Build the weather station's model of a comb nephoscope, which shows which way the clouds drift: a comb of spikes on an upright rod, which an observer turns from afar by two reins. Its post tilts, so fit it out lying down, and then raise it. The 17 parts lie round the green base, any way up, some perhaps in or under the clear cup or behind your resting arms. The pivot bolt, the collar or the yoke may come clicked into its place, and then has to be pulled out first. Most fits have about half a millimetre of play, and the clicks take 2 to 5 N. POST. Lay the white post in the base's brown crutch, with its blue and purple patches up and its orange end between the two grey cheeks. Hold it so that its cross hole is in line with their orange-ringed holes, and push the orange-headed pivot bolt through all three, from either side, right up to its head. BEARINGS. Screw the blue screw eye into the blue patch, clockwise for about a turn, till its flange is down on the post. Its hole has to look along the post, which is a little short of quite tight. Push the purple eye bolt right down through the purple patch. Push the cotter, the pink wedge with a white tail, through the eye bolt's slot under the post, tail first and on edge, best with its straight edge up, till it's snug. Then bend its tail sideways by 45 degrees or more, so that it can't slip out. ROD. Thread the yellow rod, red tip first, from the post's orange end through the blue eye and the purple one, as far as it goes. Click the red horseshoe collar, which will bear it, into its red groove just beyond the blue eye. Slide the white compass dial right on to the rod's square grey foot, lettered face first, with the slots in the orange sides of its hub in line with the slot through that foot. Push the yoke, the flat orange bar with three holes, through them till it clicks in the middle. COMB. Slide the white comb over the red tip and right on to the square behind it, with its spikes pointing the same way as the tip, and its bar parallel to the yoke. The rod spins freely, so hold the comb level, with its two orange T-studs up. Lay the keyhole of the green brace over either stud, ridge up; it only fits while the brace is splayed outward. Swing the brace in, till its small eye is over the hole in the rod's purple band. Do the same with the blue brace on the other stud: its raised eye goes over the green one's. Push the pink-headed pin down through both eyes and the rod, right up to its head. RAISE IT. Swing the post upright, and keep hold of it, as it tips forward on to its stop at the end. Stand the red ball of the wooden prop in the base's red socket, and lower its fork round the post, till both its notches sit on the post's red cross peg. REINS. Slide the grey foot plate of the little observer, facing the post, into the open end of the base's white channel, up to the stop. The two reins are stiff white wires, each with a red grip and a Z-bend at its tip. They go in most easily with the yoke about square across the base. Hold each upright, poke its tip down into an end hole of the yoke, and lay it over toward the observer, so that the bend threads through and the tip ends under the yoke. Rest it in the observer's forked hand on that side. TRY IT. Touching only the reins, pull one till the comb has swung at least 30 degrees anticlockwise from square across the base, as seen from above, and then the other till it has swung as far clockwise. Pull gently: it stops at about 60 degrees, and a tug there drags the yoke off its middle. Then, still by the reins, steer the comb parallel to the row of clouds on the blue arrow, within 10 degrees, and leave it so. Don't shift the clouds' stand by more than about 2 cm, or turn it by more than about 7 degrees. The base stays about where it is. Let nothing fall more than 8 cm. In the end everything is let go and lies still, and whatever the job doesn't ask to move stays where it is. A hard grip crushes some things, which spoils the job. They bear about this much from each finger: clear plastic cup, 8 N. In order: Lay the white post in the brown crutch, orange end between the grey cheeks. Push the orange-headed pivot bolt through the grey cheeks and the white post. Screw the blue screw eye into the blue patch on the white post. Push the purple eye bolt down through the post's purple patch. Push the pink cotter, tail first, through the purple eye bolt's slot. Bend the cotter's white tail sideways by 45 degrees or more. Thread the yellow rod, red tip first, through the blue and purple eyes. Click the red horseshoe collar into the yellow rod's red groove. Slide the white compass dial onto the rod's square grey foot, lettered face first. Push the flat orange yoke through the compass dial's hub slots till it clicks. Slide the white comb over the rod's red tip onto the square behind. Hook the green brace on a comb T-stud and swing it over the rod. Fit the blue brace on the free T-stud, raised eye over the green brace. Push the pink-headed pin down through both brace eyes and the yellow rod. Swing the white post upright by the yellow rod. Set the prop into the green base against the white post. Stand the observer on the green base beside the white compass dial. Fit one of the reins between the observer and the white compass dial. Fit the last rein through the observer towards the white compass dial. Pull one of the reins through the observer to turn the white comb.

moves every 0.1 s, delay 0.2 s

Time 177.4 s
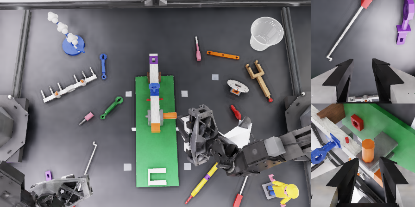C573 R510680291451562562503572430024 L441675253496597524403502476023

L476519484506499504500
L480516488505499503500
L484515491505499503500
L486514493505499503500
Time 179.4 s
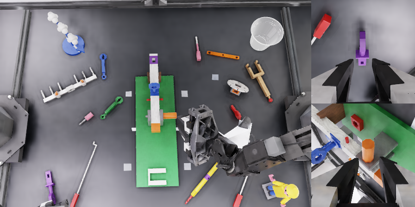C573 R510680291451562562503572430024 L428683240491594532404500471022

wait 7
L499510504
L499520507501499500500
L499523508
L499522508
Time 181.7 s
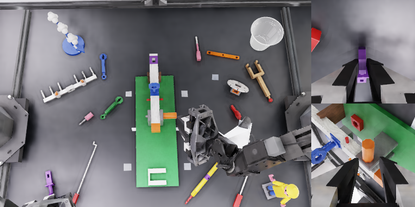C573 R510680291451562562503572430024 L426695244491594533404501471009

L500500500500500500493
L500500500500500500493
L500493500
L500486500
L501478499
L502473497
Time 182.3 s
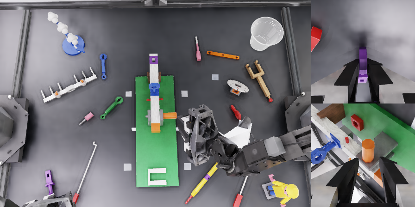C573 R510680291451562562503572430024 L426694245490593534404501471008

L503473496
L503474496
L503482496
L503489495
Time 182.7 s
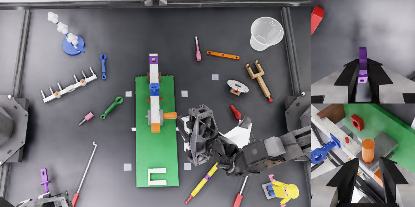C573 R510680291451562562503572430024 L426687246490593535405501470008

L503494495
L503495495
L503496496
L502497498
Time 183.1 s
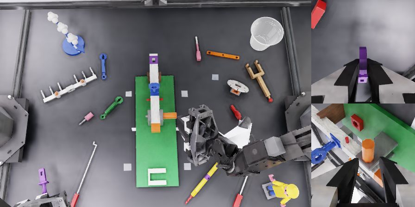C573 R510680291451562562503572430024 L426684245490593535405501470008

L500499498
hold
hold
hold
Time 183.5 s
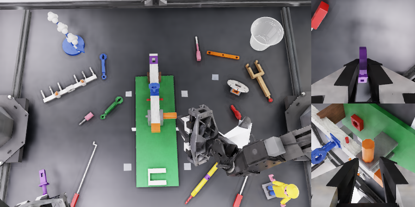C573 R510680291451562562503572430024 L426683245491594534404501471008

L508497512497496496493
L515494524494493491493
L521492533492490488493
L522492537492488488493
L515495528494491491493
L516496528494491491493
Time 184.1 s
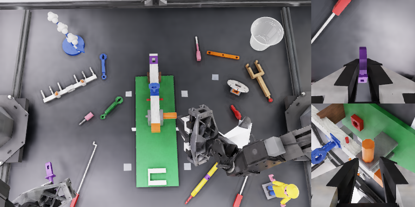C573 R510680291451562562503572430024 L432681251498597525408508463008

L517496531493491490493
L515496527494492492493
L515496529494491492493
L516496530493491491493
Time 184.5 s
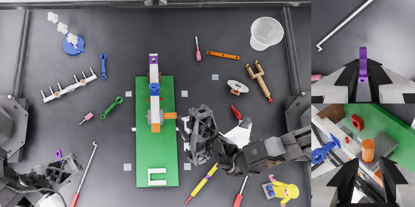C573 R510680291451562562503572430024 L438678261508598516414515451008

L514498526494492492493
L515498527494491491493
L516496529493491490493
L513497525494492492493
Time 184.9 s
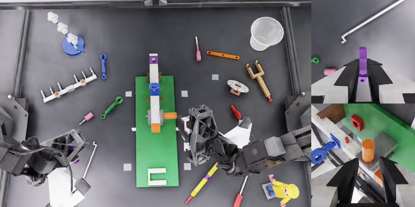C573 R510680291451562562503572430024 L444675270518598509422520441008

L514497528494491492493
L516497528493491491493
L514498525494492492493
L514498527493491492493
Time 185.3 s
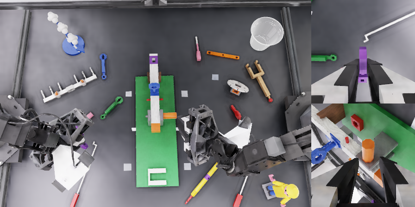C573 R510680291451562562503572430024 L450673279529596503431524432008

L517496528492491490493
L514498525493491492493
L514497526493490492493
L517496527492490490493
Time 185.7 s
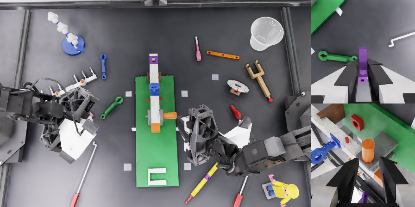C573 R510680291451562562503572430024 L456670289540591499441525423008

L515497525493491491493
L517496527493490491493
L520496529492490490493
L518496526493490492493
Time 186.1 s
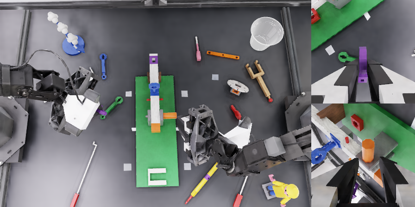C573 R510680291451562562503572430024 L461668297551586496452525416008

L519495528492489491493
L521494530491489490493
L518495527492490491493
L519495529492489491493
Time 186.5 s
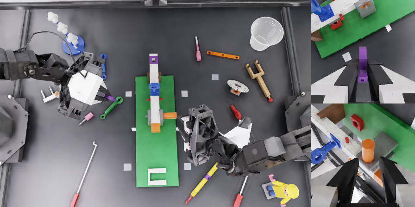C573 R510680291451562562503572430024 L467665306561579495463523410008

L522494531491489490493
L518496526492490491493
L518495530491489491493
L521494531491489489493
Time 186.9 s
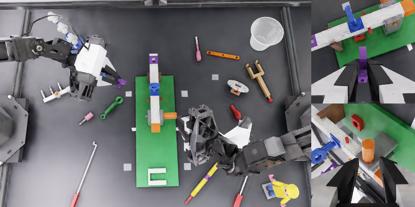C573 R510680291451562562503572430024 L473663315571570495475518405008

L517495527492490491493
L518496528491490491493
L521494531491490490493
L517496528492491492493
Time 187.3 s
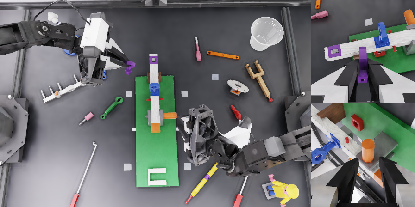C573 R510680291451562562503572430024 L479660324579561498488512402008

L518500523493492493493
L520503518494494494493
L520505514495495495493
L517504513496495496493
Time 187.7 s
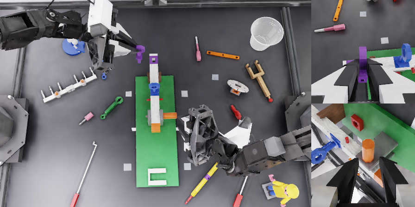C573 R510680291451562562503572430024 L485658333585553501498506400008

L512504511497496497493
L509507506498498499493
L507509503
L506511501
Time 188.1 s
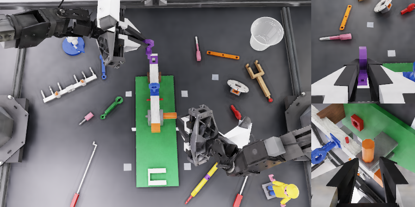C573 R510680291451562562503572430024 L491659336587549504503502400008

L505511501
L506510500
L506511499
L505508498
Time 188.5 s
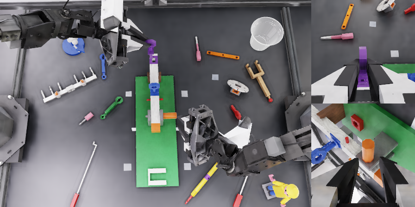C573 R510680291451562562503572430024 L492662337587549504504502400008

L504506496
L503503497
L503504496
L503503497
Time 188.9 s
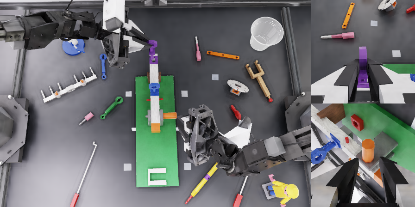C573 R510680291451562562503572430024 L492663338587548505504502400008

L503503496
L502502497
hold
hold
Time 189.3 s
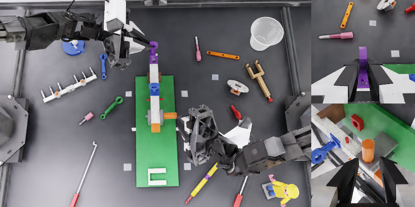C573 R510680291451562562503572430024 L493664337587549504504501400008

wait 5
L500503501
L500506502
L500506502
L500506502
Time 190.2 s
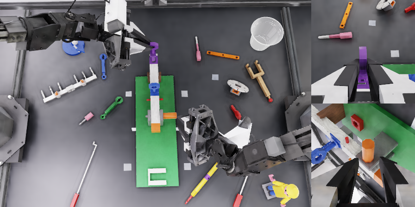C573 R510680291451562562503572430024 L493665337587549504504501400008

L499508501
L499507501
L499505500
L497506500
